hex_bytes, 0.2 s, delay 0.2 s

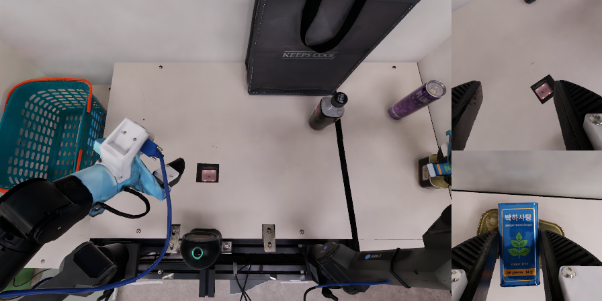R 617 641 127, 39 92 0, 6 -2 -100, 40. L -138 476 129, 38 78 51, 81 0 -59, 70. Camera 863, -1 96 27, 100 1 0

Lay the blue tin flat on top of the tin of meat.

8087FF802800800800FFF80080080080080080040B
